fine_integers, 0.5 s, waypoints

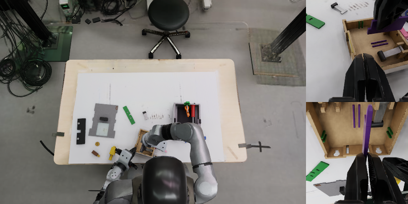R 199 70 70, 1 26 -96, -95 31 7, 3. L 168 114 55, 74 -50 -46, -52 -85 7, 0. Camera 65 38 1115, 31 -1 -95, -1 -100 1
19905,7023,7031,-17272,24052,3113,333,16799,11433,5548,23471,-6094,13905,0

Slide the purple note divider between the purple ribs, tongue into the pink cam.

20605,7698,4932,-18025,23673,2253,0,16313,11229,5349,23529,-5926,13713,0
